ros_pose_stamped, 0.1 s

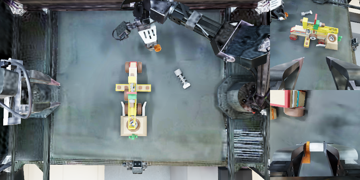R 224 -49 82, -36 -15 -92, 90 20 -38, 31. L 5 232 295, -3 -69 -73, -98 -11 14, 46. Camera -1 1 700, 4 2 -100, 1 -100 -2
right_pose: {position: {x: 0.2237, y: -0.0485, z: 0.0817}, orientation: {x: -0.609, y: -0.768, z: 0.173, w: 0.097}}
right_gripper: {position: 0.0312}
left_pose: {position: {x: 0.0054, y: 0.2321, z: 0.2952}, orientation: {x: 0.708, y: -0.601, z: 0.227, w: 0.292}}
left_gripper: {position: 0.0456}

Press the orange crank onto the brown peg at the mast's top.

right_pose: {position: {x: 0.1895, y: -0.0415, z: 0.1212}, orientation: {x: -0.536, y: -0.799, z: 0.133, w: 0.237}}
right_gripper: {position: 0.0000}
left_pose: {position: {x: 0.0241, y: 0.1951, z: 0.2857}, orientation: {x: 0.803, y: -0.514, z: 0.123, w: 0.276}}
left_gripper: {position: 0.0468}
